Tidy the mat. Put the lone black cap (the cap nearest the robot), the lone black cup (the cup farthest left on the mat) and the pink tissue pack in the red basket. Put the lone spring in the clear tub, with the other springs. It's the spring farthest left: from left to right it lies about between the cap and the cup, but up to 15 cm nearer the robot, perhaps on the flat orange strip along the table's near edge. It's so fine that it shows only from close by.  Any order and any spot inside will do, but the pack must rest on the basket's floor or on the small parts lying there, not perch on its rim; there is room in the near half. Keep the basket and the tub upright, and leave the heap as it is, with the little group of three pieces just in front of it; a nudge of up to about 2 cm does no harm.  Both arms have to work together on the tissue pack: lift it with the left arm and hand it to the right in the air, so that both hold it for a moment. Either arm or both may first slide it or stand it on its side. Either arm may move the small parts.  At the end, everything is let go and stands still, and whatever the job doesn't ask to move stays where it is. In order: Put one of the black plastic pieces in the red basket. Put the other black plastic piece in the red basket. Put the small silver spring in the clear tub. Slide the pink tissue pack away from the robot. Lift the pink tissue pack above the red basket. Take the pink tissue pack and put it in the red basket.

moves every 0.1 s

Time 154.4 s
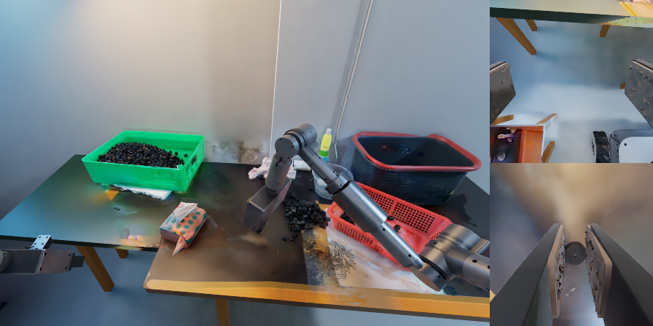C535 R509641364484598511557500582013e591608313 L385638334497583555600502502078e383630220 E500534

R551492516496511498500e525498504
R597483524493519498500e549497504
R633474524492525496500e569493502
R652466514492528495500e579488497
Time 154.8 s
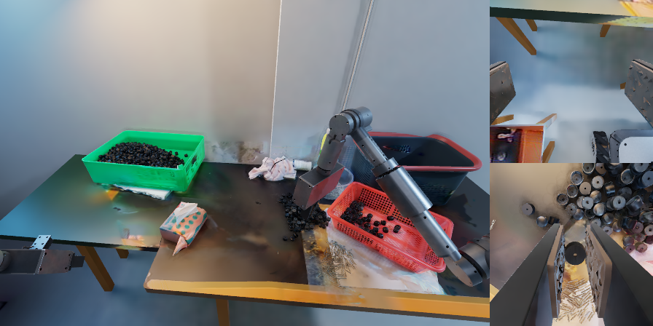C535 R553633373491600504579504561013e611606314 L385638334497583555600502502078e383630220 E500534

R651458499494528495500e580483490
R635456486496525494500e572480486
R605460481497519494500e556480486
R562474485498512496500e534486491
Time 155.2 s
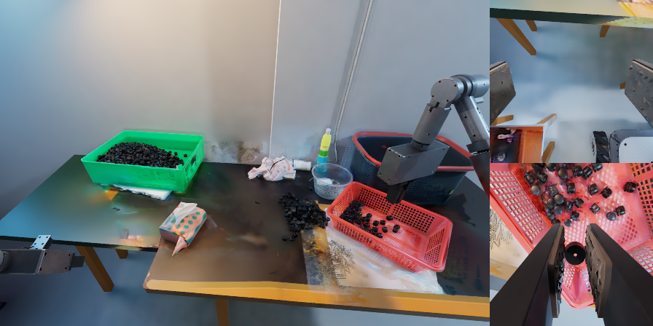C535 R605615368500600500595500532013e638599310 L385638335498583555600502502078e383630220 E500534

R522489494500504499500e513494496
R504498499
hold
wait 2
R499507501e502501497
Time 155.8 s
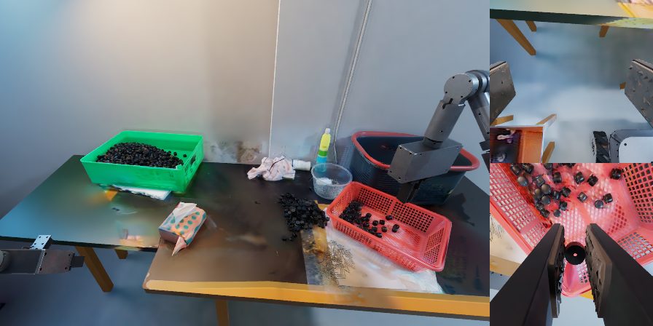C535 R608614368500600500595500530013e642598308 L385638334497583555600502502078e383630220 E500534

R499526505e509504490
R499548506501500499500e517507481
R500562502e522507475
R501566497e522506474
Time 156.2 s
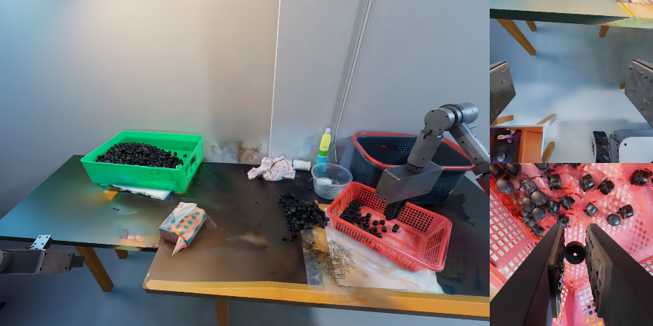C535 R606636369501600502595499531013e648601301 L385638334497583555600502502078e383630220 E500534

R503558493498500500500e518504477
R503538493e512502485
R501514496e505500494
R501502499
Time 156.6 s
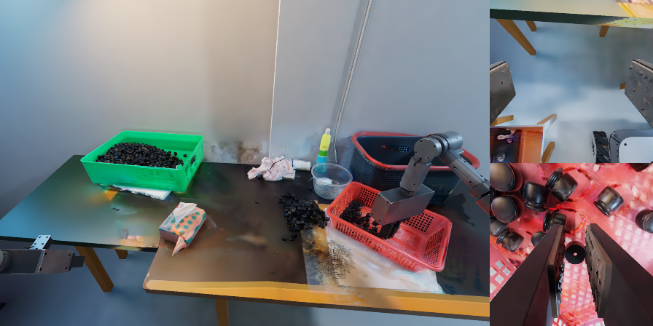C535 R607650367501600499595499531013e652602295 L385638334497583555600502502078e383630220 E500534

hold
hold
hold
R500500500500500500521
R500500500500500500521
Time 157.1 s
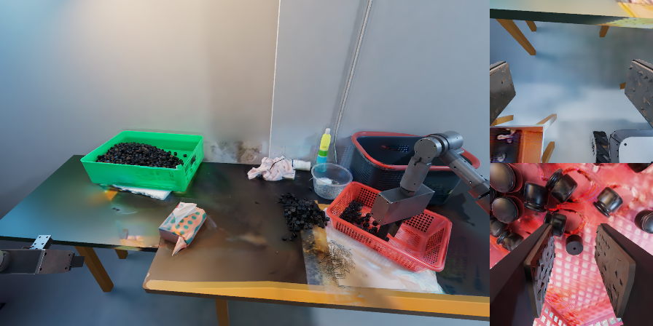C535 R607650367501600499595499531030e652602295 L385638334497583555600502502078e383630220 E500534

R500500500500500500506
hold
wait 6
R491491502501501501500e497499505
R469470505503502502500e487497517
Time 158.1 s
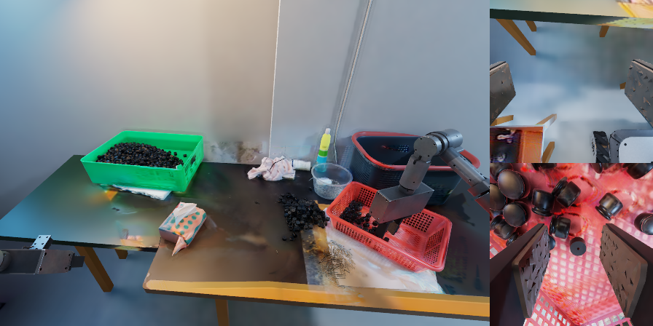C535 R605646368500600500596499529034e651601297 L385638334497583555600502502078e383630220 E500534

R448448505505503503500e477494530
R441438502506503504500e471491536
R449443498506503503500e472489532
R468462497504502502500e481491521
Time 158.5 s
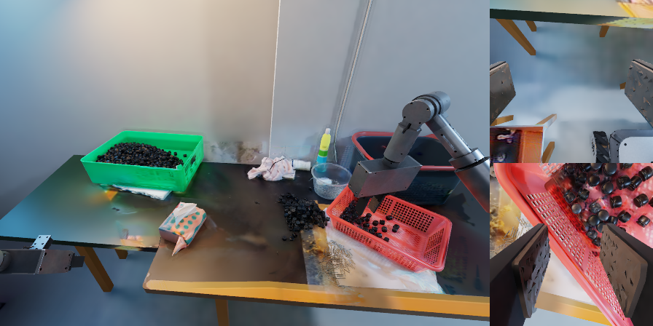C535 R583623368496600509597502524034e641598309 L385638334497583555600502502078e383630220 E500534

R487485499e492496509
R498498500
hold
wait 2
R487506500499501500500e491502504
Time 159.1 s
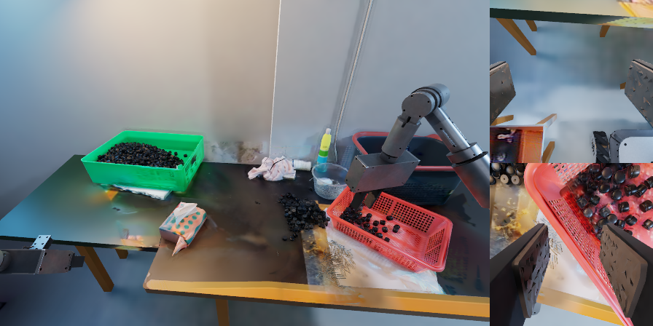C535 R580621368495599510597503523034e637598312 L385638334497583555600502502078e383630220 E500534

R453522498496503501500e468509511
R415538491493505501500e443515517
R391545480493505499500e426514518
R390543471495503497500e422510513
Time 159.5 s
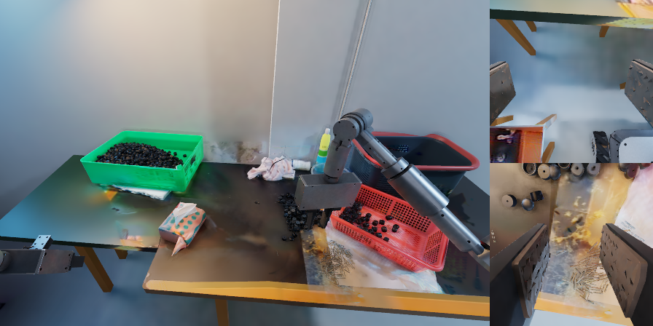C535 R544638362497600501599503514034e616603317 L385638334497583555600502502078e383630220 E500534

R408534468498502496500e432506507
R442520476500501496500e456502502
R477507490e482500501
R496500499
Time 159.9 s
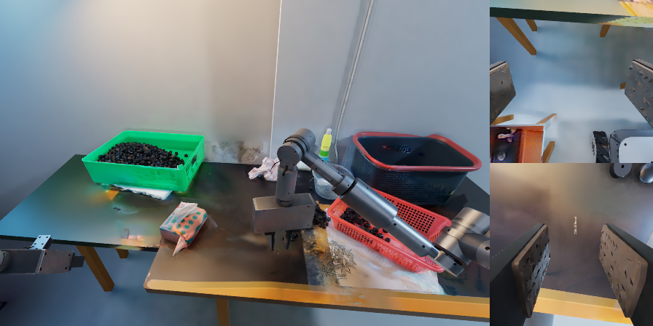C535 R523646353501600500599499513034e598604318 L385638334497583555600502502078e383630220 E500534

hold
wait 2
R500502500500500500495
R501504500500500500495
R501503500500500500492
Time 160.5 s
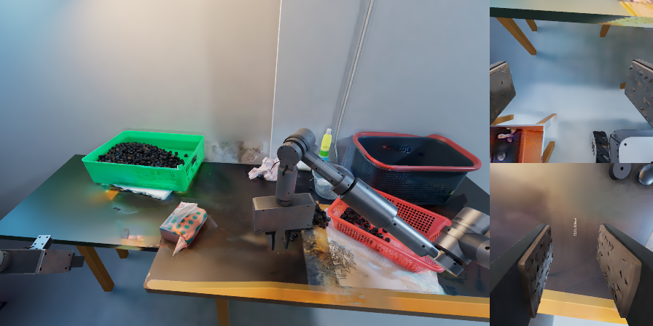C535 R523646353501600500599499513028e598605318 L385638334497583555600502502078e383630220 E500534

R500503501500500501492e495507493
R500504500500500500492e494509491
R500505500500500500494
R499505499
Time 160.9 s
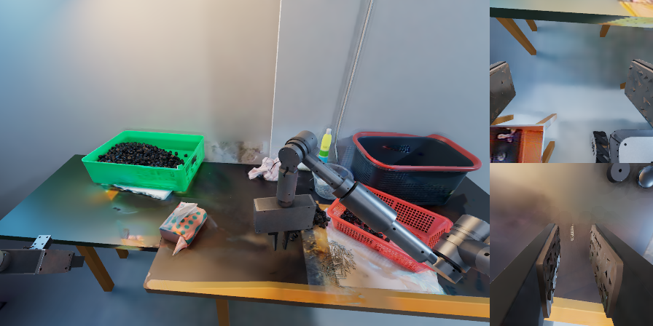C535 R524648354500600500599500513020e597607316 L385638334497583555600502502078e383630220 E500534

R500504500
R500504500
R500504500e495507493
R500504500e493507492
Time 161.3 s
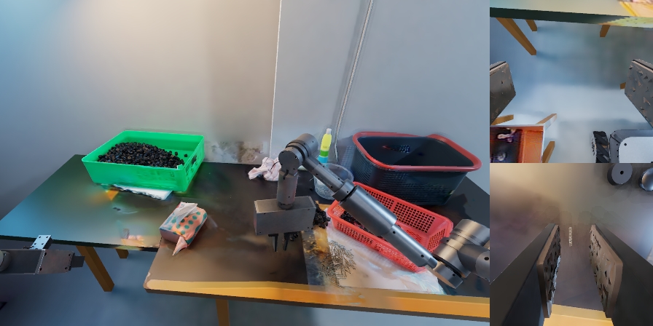C535 R524650355500600501599499513019e597608314 L385638334497583555600502502078e383630220 E500534

R500503499
hold
hold
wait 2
R498505498
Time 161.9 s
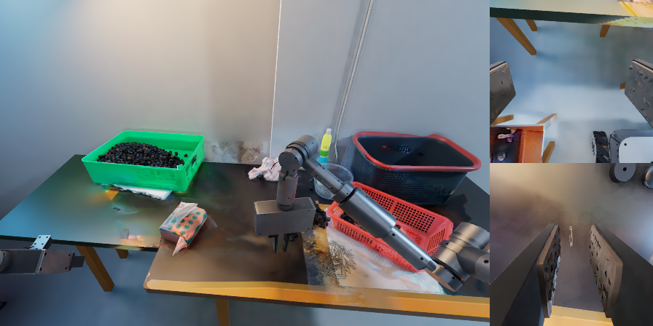C535 R524650354500600501599500513019e596609313 L385638334497583555600502502078e383630220 E500534

R497510496500498500500
R499511497
R500510499
R500507500
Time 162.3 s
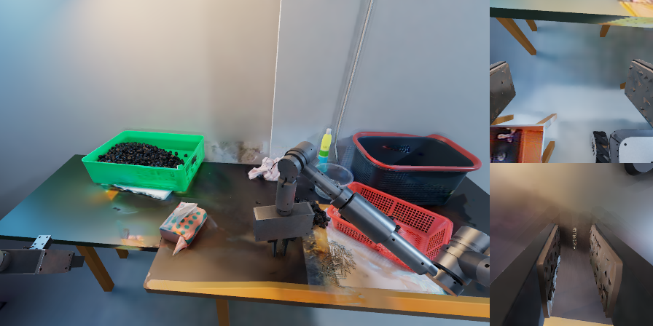C535 R523654353500600500599500514019e596611311 L385638334497583555600502502078e383630220 E500534

R500505500e495505494
R500503500e494506493
R499502499
R500501500500500500495
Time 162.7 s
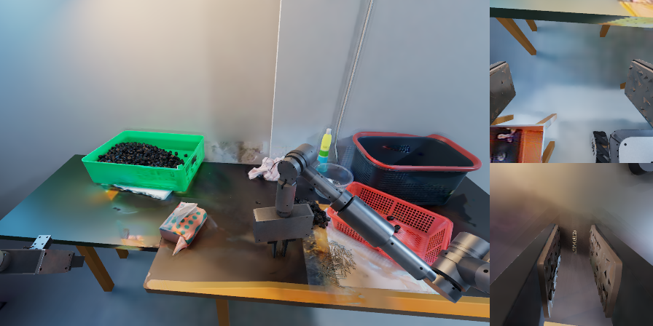C535 R523655354500600501599500514018e595612310 L385638334497583555600502502078e383630220 E500534

R500500500500500500495
R500500500500500500493
R500500500500500500495
R500500500500500500495
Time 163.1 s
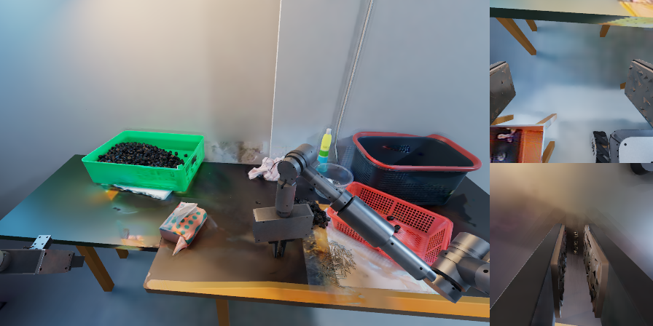C535 R523655354500600501599500514009e595612310 L385638334497583555600502502078e383630220 E500534

R500500500500500500495
R500500500500500500495
hold
hold
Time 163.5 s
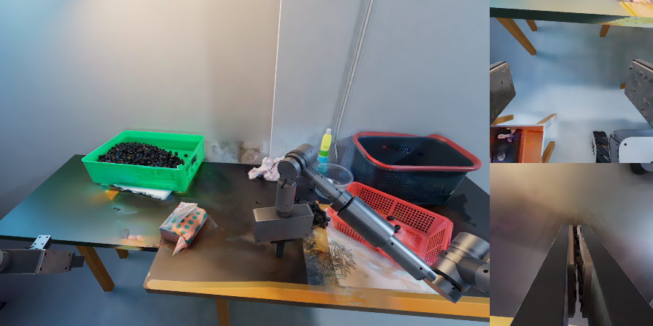C535 R523655354500600501599500514001e595612310 L385638334497583555600502502078e383630220 E500534

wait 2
R500494500
R500488500
R500489500
R499488500
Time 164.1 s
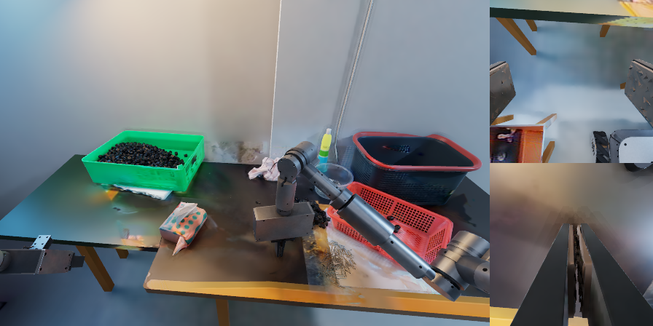C535 R523653353501600500599499515001e595612310 L385638334497583555600502502078e383630220 E500534

R499486500
R499485501e491499500
R500486501e491499499
R500486500
